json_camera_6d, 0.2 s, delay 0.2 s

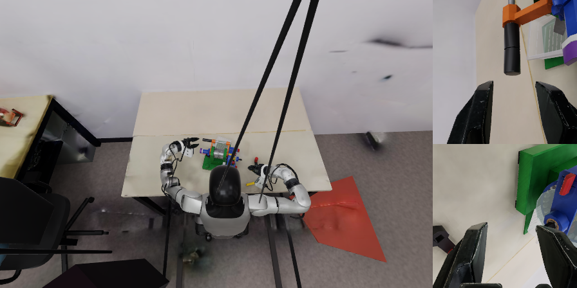R 200 144 1087, -54 5 84, -77 -43 -47, 39. L -108 -12 1095, 81 -25 53, -8 85 52, 32. Camera 1119, -1 -49 -87
{"right": {"position": [0.200, 0.144, 1.087], "rotation": [-0.339, 0.901, -0.270, -0.773, -0.431, -0.466], "gripper": 0.039}, "left": {"position": [-0.108, -0.012, 1.095], "rotation": [0.581, 0.462, -0.670, -0.080, 0.852, 0.518], "gripper": 0.032}}

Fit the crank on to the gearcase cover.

{"right": {"position": [0.223, 0.145, 1.115], "rotation": [-0.166, 0.976, -0.141, -0.942, -0.199, -0.270], "gripper": 0.038}, "left": {"position": [-0.108, -0.012, 1.095], "rotation": [0.580, 0.463, -0.670, -0.081, 0.852, 0.518], "gripper": 0.032}}
